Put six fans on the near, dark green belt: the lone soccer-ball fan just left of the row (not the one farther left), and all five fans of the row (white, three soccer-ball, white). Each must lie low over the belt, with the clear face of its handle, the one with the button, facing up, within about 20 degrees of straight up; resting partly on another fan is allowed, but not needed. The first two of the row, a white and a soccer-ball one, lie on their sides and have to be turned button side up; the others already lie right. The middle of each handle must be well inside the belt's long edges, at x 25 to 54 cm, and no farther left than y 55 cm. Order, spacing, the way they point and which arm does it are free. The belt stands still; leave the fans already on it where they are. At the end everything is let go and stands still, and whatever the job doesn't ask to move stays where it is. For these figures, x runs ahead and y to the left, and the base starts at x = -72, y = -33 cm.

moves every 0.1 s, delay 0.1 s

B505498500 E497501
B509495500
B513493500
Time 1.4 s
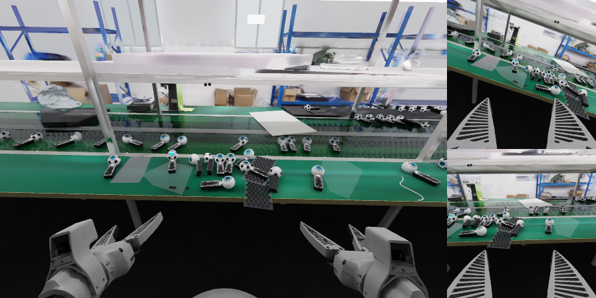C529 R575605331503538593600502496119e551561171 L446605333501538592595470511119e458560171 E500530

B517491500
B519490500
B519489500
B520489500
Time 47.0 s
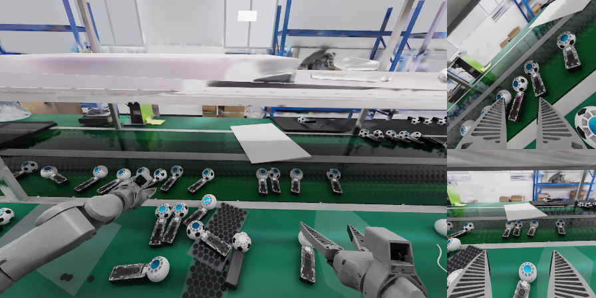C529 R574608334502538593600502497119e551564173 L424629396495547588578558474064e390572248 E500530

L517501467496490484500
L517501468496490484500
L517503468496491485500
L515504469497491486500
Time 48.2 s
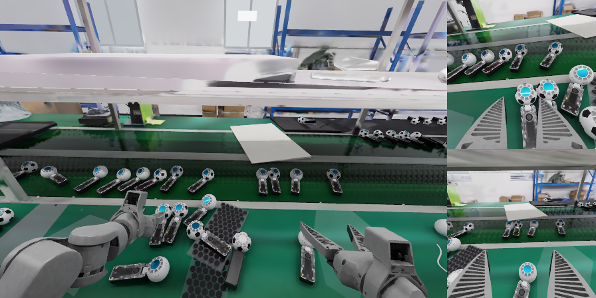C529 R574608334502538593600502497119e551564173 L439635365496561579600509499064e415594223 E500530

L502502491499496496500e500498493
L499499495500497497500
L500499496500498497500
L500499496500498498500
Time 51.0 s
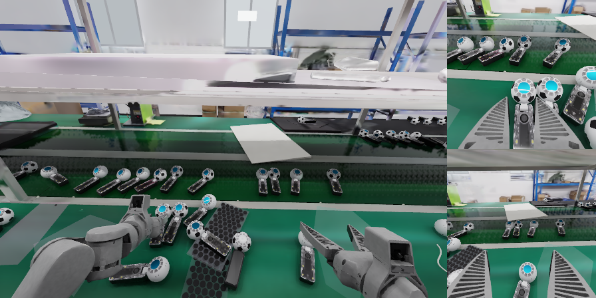C529 R574608334502538593600502497119e551564173 L440645370495564577600499507051e413594229 E500530

L502505503
L502505503
L501505503
L501503502
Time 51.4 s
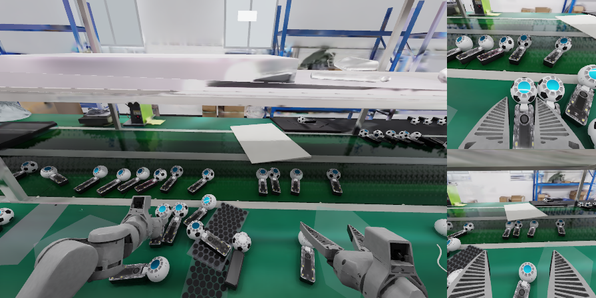C529 R574608334502538593600502497119e551564173 L440647371495564577600499507051e412594229 E500530

L502501501
L502500500
hold
hold
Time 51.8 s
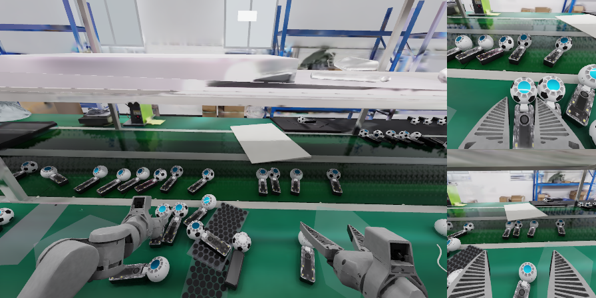C529 R574608334502538593600502497119e551564173 L440647372495564577600500506051e412594229 E500530

hold
L501502500
L502504500
L501505499500499500500
L501505499
L500509498
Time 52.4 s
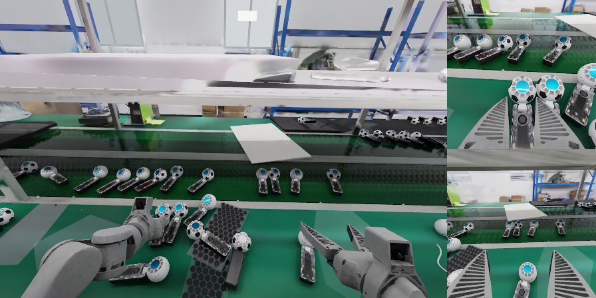C529 R574608334502538593600502497119e551564173 L441648372495564577600499507051e413595229 E500530

L498512499
L496509498
L493504498
L494506499
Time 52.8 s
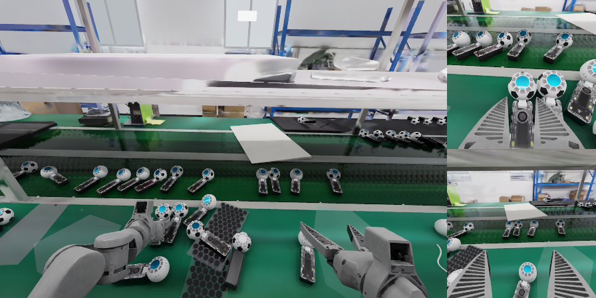C529 R574608334502538593600502497119e551564173 L440651371495564577600499507051e412594229 E500530

L497510499
L498508499499499500460
L498504498499499500460
L498502498499500500460
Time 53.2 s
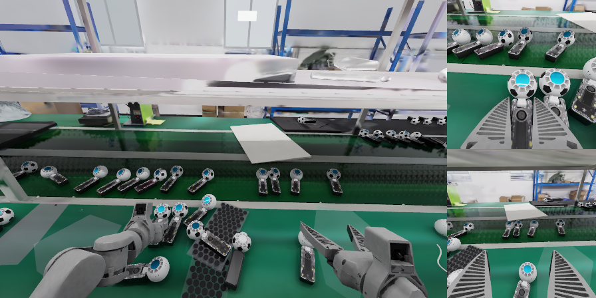C529 R574608334502538593600502497119e551564173 L440653372495564577600499507043e412594229 E500530

L498502498499500500460
L498502498500500500460
L499502498
L495494498
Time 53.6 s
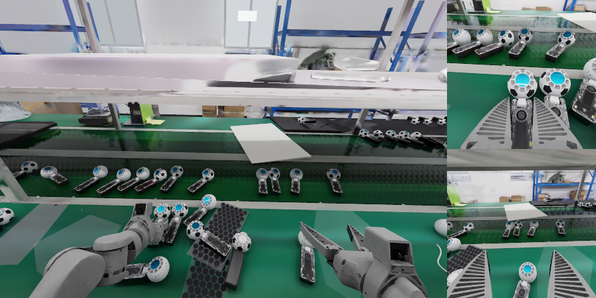C529 R574608334502538593600502497119e551564173 L440653372495563577600499507043e412594229 E500530

L492486498
L495475504
L498469509
L500459517
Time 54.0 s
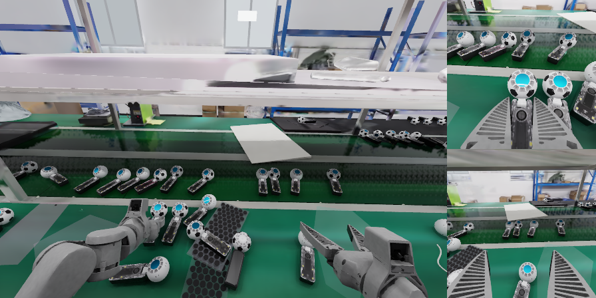C529 R574608334502538593600502497119e551564173 L437647372495565576600500507043e412594231 E500530

L500454522
L501467518
L501484510
L501495503
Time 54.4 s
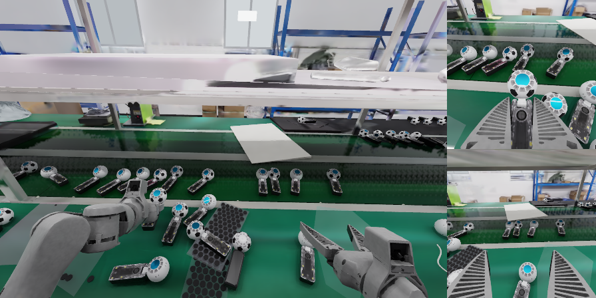C529 R574608334502538593600502497119e551564173 L437636377495564576600500507043e414597238 E500530

L501496501
L501497501
L501497501
L500497501
L500497501
hold
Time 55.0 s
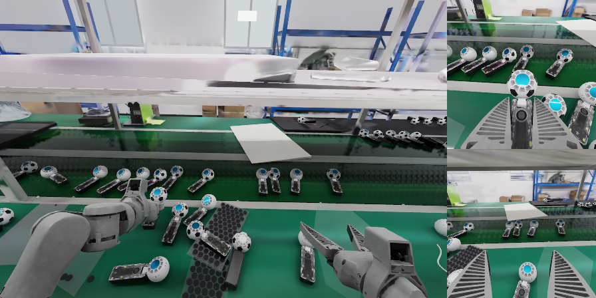C529 R574608334502538593600502497119e551564173 L437635377495564577600499507043e414597239 E500530

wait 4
L504500513500503500490
L507500527500506500490
L509500533500507500490
L507499534500507501490e477482536
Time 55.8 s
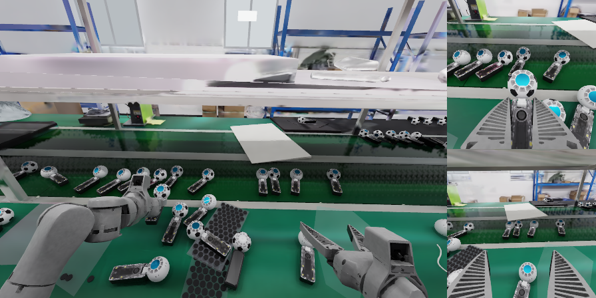C529 R574608334502538593600502497119e551564173 L440636385500564577600499501043e411594246 E500530

L507498535500507501490e477479536
L503498535500505501490
L505497535500507501490
L507498535500509501490e483475533
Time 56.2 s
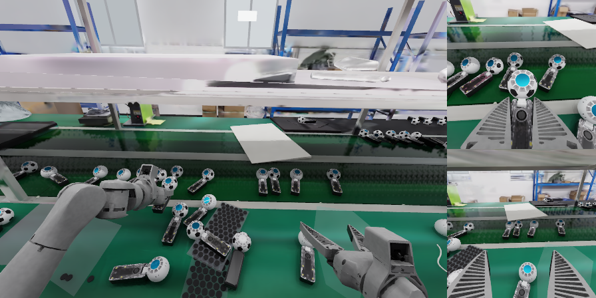C529 R574608334502538593600502497119e551564173 L444636398508565576600499491043e404588259 E500530

L502497536501508501490
L502496535501508501490
L502496535501508501490
L502496536501508501490
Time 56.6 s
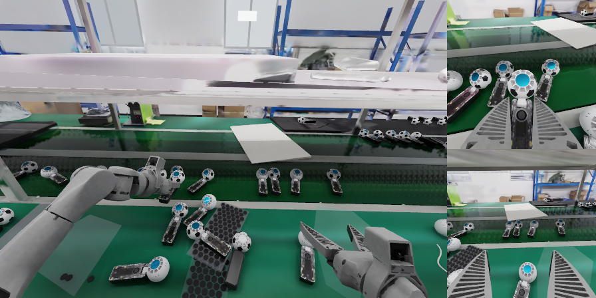C529 R574608334502538593600502497119e551564173 L448636411518565574598499478043e400579272 E500530

L502496536501507501490
L502495536501507501490
L503495536501507501490
L503495537501507501490
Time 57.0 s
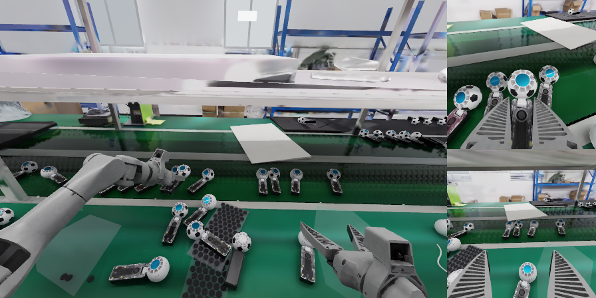C529 R574608334502538593600502497119e551564173 L451637424525565572594499467043e401571284 E500530

L503502534501506500490
L503509531501505500490
L501520519500503500490
L500526509
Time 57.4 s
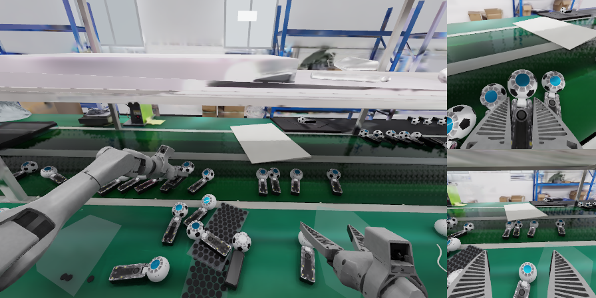C529 R574608334502538593600502497119e551564173 L452641435531564570592500460043e405567294 E500530

L500527502
L501524499
L501520498
L500519497
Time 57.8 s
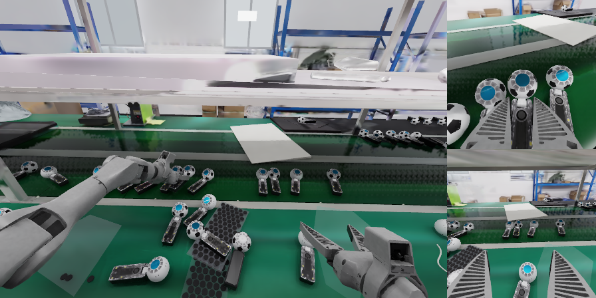C529 R574608334502538593600502497119e551564173 L452650436531564571592499461043e408568297 E500530

L500512498499501501514
L500507498499501501513
L499489496500500501512
L497477492
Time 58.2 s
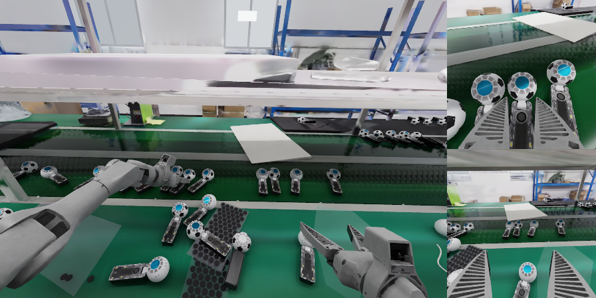C529 R574608334502538593600502497119e551564173 L453650436531564571592500460053e407568295 E500530

L491470481499497500500
L486470472499494500500
L485474465499493501500e485514466
L486477461498492502500e490517467
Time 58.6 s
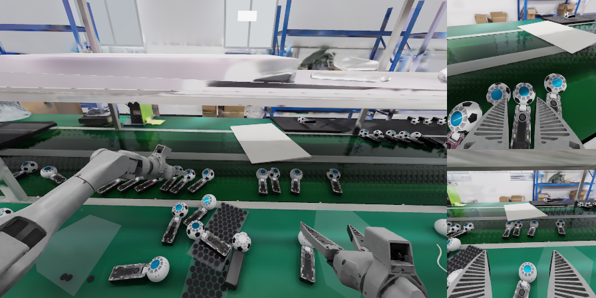C529 R574608334502538593600502497119e551564173 L447633429525562574595500468054e402569288 E500530

L496494472497496501500
L503507486
L501507495
L501505497
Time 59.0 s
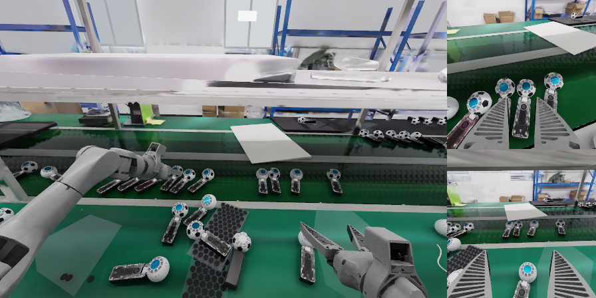C529 R574608334502538593600502497119e551564173 L446630423522563574596500472054e400572282 E500530

L500504497
L500504497
L501504498
L501503498
hold
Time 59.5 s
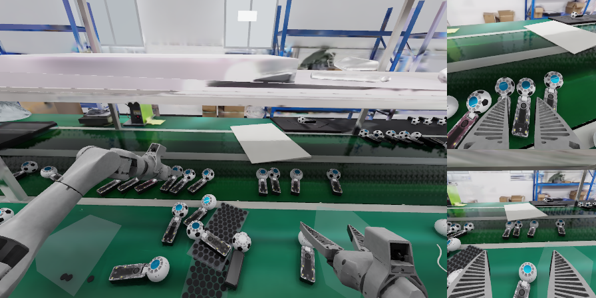C529 R574608334502538593600502497119e551564173 L446631422522564574596500471054e400573281 E500530

hold
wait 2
L501501487500499500511
L503502474500498500511
L505505467500498500507
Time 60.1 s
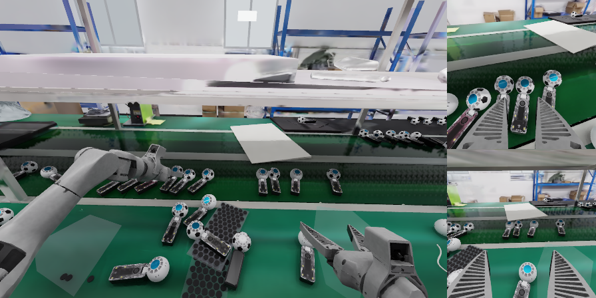C529 R574608334502538593600502497119e551564173 L446631418521564574596500473063e399575277 E500530

L506507465499498500500
L506506465499498500500
L506505466500498500500
L505506466500498500500
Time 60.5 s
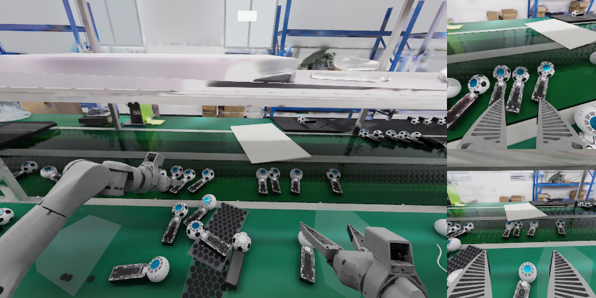C529 R574608334502538593600502497119e551564173 L448632405519564575597500476064e398580266 E500530

L505506465500498500500e496505471
L506505465499498500500e496503471
L503503467500497500500
L503503467
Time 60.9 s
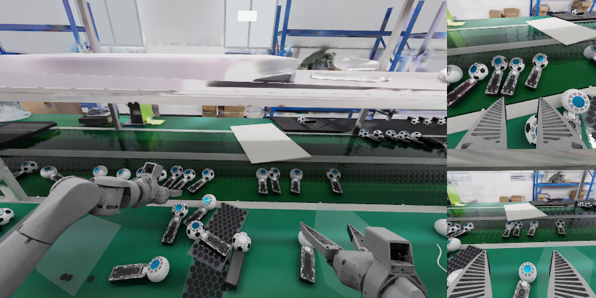C529 R574608334502538593600502497119e551564173 L450634391516564575598500479065e398582255 E500530

L505505466500498500500
L505504467500497500500
L506503467e498498470
L505502467500498499500e496495470
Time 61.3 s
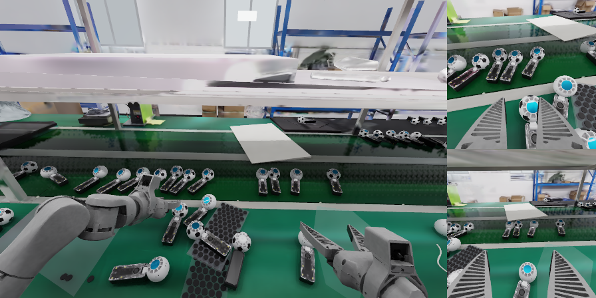C529 R574608334502538593600502497119e551564173 L452636378515565575598499481065e398584243 E500530

L502502467500497500500
L503503469
L504502474500498500500
L500501481
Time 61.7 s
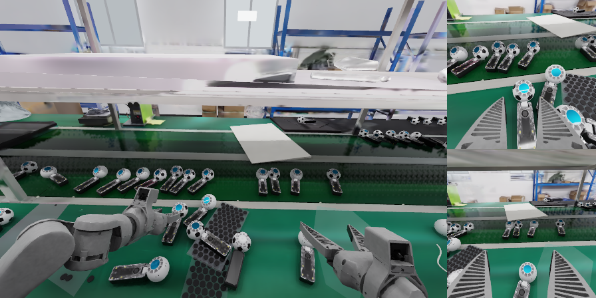C529 R574608334502538593600502497119e551564173 L454637365513565575599499484065e398583233 E500530

L498499491
L498498493501498500500
L498497492
L498497492
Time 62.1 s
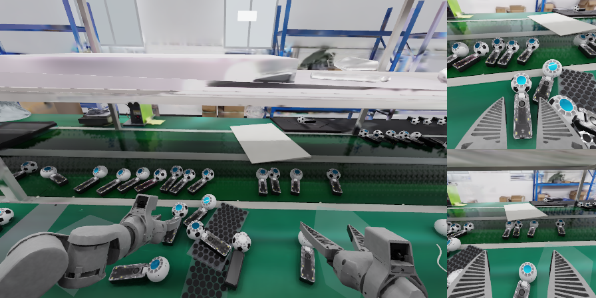C529 R574608334502538593600502497119e551564173 L454638361512565575599499485065e399582227 E500530

L498498494
L498497496501498500500
L497497497
L497497497
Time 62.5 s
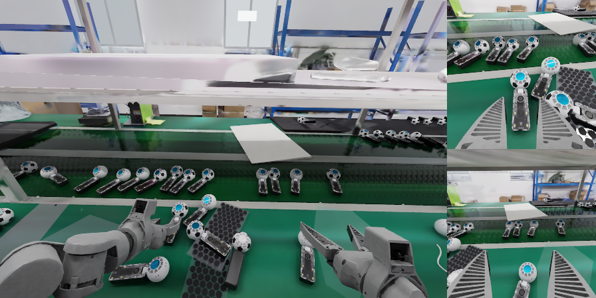C529 R574608334502538593600502497119e551564173 L455638358512565575599498486065e399582224 E500530

L497497498
L498497498
L498496499
L497496501
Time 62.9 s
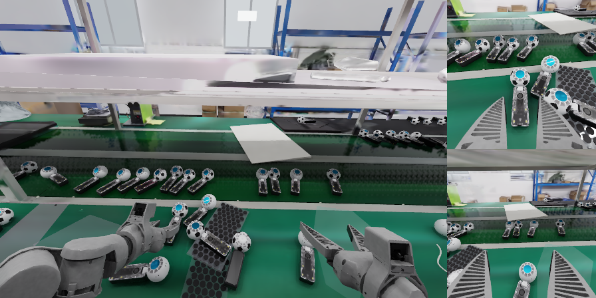C529 R574608334502538593600502497119e551564173 L455639356512565575599498486065e399581223 E500530

L497496503
L497496503
L497496503
L497496503
L498497502
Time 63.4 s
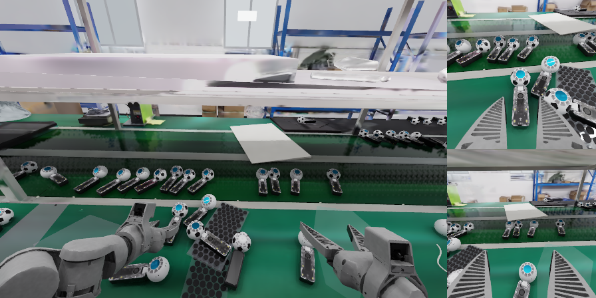C529 R574608334502538593600502497119e551564173 L454638356511565575599499486065e399581222 E500530

L499498501
hold
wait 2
L500509509501499501500
L501518517
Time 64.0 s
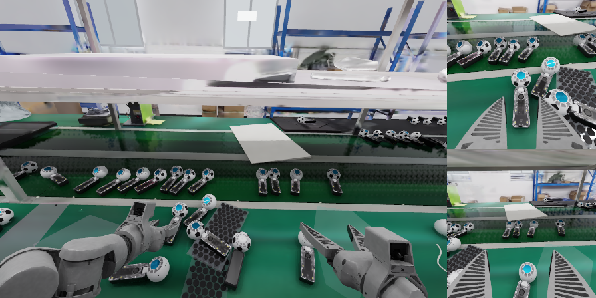C529 R574608334502538593600502497119e551564173 L454639358510564576599500487065e399582224 E500530

L502523519
L502522519501499500500
L501521512
L501519505
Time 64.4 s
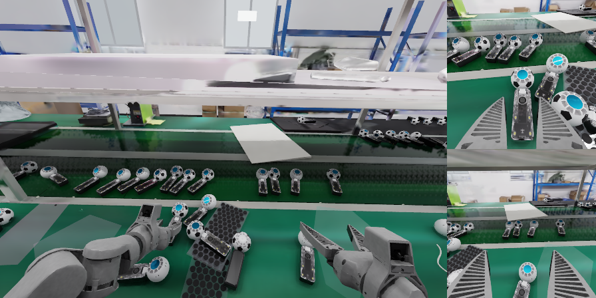C529 R574608334502538593600502497119e551564173 L454648364509563577599500488065e400584228 E500530

L501519501
L502520500
L501513499499500500460
L501506499499500500460
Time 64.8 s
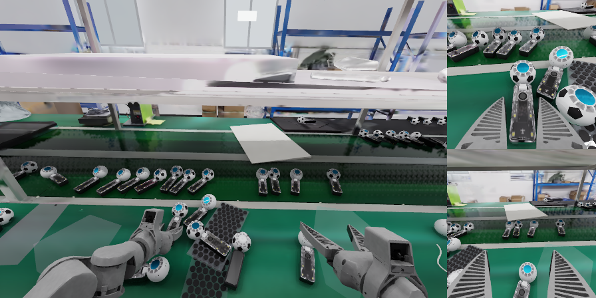C529 R574608334502538593600502497119e551564173 L455654365509563577599500489046e401585229 E500530

L501502500499500500460
L501503499499500500460
L501502499500500500460
L502502498499500499460
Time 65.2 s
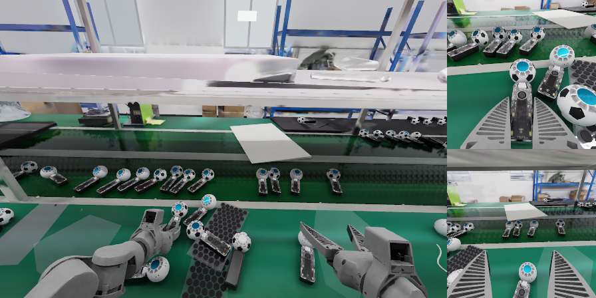C529 R574608334502538593600502497119e551564173 L455654365509563577599500489044e401585229 E500530

L498494499
L494486500
L495475505
L499471508
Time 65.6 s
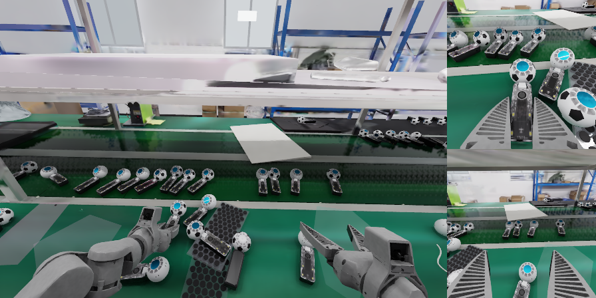C529 R574608334502538593600502497119e551564173 L453650365509565576599499489044e401585231 E500530

L502462516
L503456521
L501469516
L500486509
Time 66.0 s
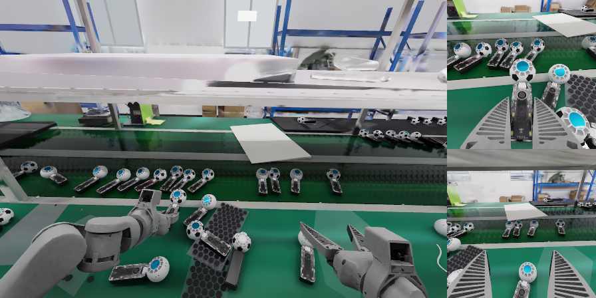C529 R574608334502538593600502497119e551564173 L453636371509564576599500489044e402587235 E500530

L501497502
L501498501
hold
hold
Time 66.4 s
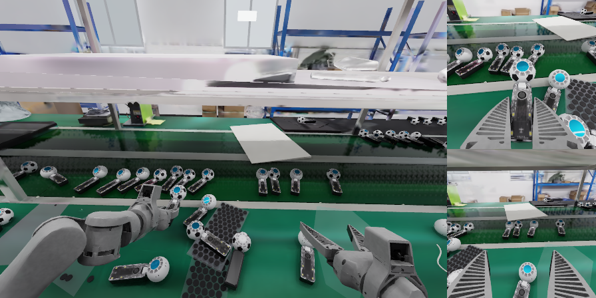C529 R574608334502538593600502497119e551564173 L454636371509564576599500489044e402588239 E500530

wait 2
L508497511501504500490
L516494523501507500490
L518492530500508501490
L518491532500508501490
L518491532501508500490e490486540
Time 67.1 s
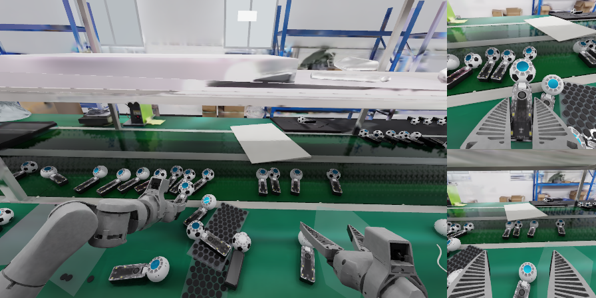C529 R574608334502538593600502497119e551564173 L462634380517565574598500478044e401586249 E500530

L517492532501507500490e491483538
L515492533501508500490
L517492534502510500490
L515493535502510501490
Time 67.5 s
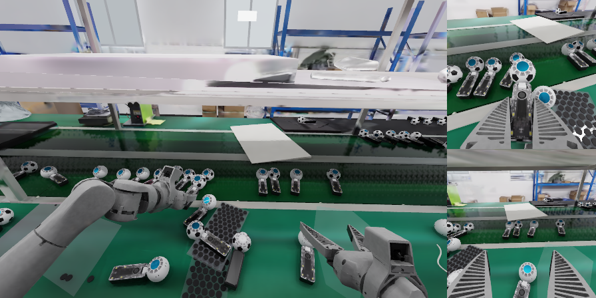C529 R574608334502538593600502497119e551564173 L471633391527565571594499465044e399580265 E500530

L515493535501510501490
L514492536502509500490
L514492536502509500490
L515495535502510500490
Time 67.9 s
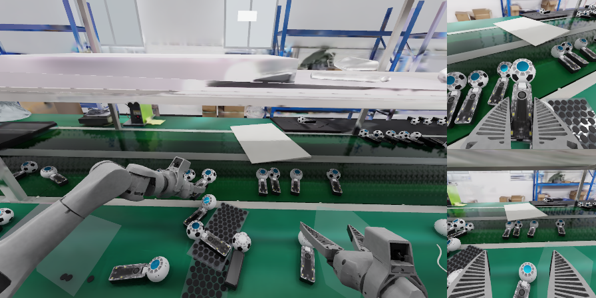C529 R574608334502538593600502497119e551564173 L479634402538565566587499451044e399574278 E500530

L515494536502510500490
L514498535502509500490
L515501534502508500490
L514510530501506500490
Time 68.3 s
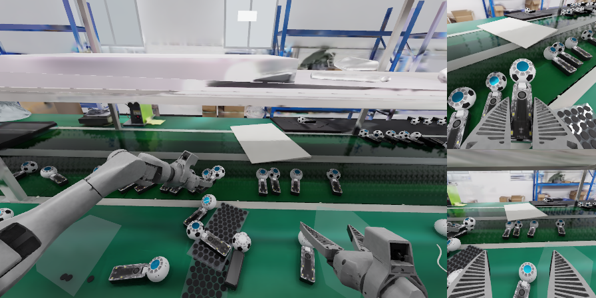C529 R574608334502538593600502497119e551564173 L486637414546565560580499439044e404568291 E500530

L513515527501503500490
L511521522501502499490
L511525517
L507524512501501500490
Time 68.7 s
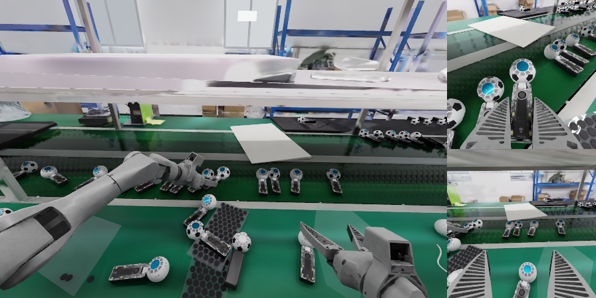C529 R574608334502538593600502497119e551564173 L491646423549564559578499437044e411568299 E500530

L507519509
L505515507
L504513505
L502507502500501500514
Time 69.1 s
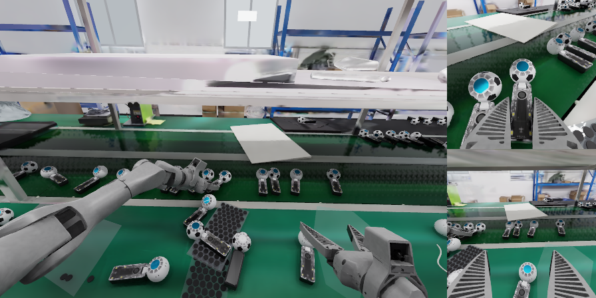C529 R574608334502538593600502497119e551564173 L493653425549564559577499437044e415569301 E500530

L501502501500501500512
L498486499501501500511
L495475494
L486467486500498500500
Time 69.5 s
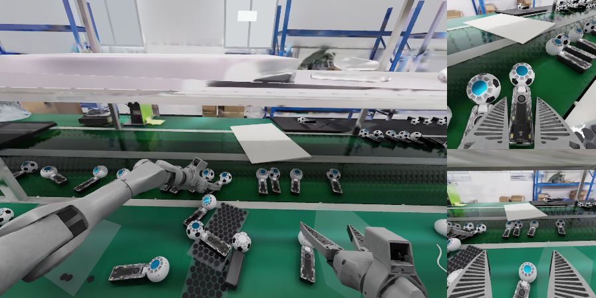C529 R574608334502538593600502497119e551564173 L493647425550563559576499435054e413569300 E500530

L479468479500496501500
L476470473499495501500e475505470
L476472470499495501500e478507469
L487490477
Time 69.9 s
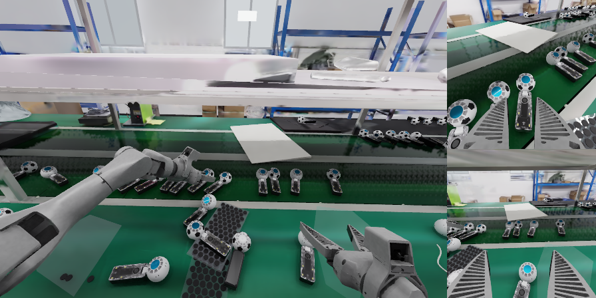C529 R574608334502538593600502497119e551564173 L484631417546562563581500441054e405568293 E500530

L496504488
L498504497
L499501499
hold
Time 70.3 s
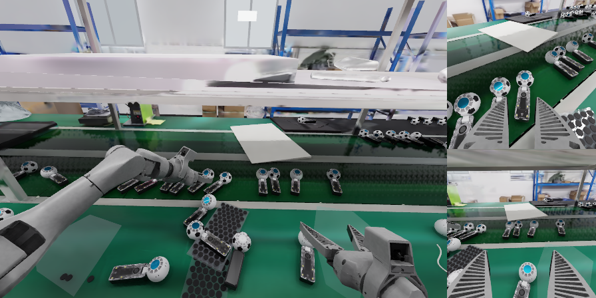C529 R574608334502538593600502497119e551564173 L483632414545564562581500441054e402569288 E500530

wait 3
L497500488500500500511
L494499475500500500511
L493503468499500501506
L493505467
L493505467
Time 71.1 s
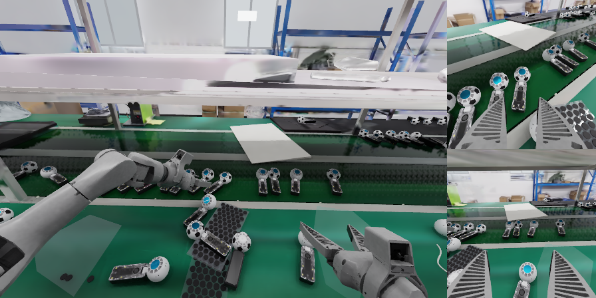C529 R574608334502538593600502497119e551564173 L481630404545563563581500442064e397570280 E500530

L493507467
L494510466
L494510467
L495511470
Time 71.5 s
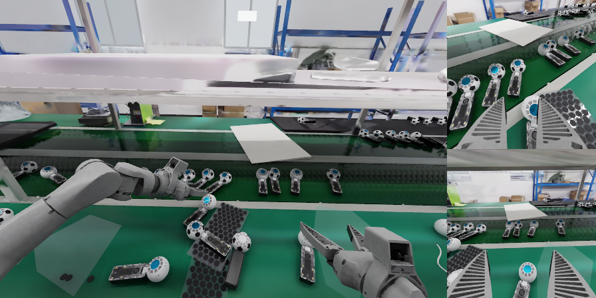C529 R574608334502538593600502497119e551564173 L478632392545564563581500442064e393570270 E500530

L496511475e496504477
L497510480e498505481
L500507487
L500505490
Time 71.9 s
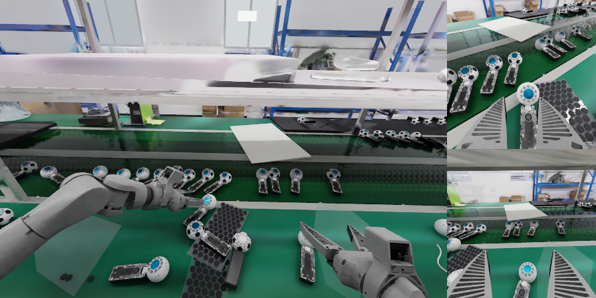C529 R574608334502538593600502497119e551564173 L476636384545564562581499442064e391571262 E500530

L498502492
L499503492
L499503493
L498502495
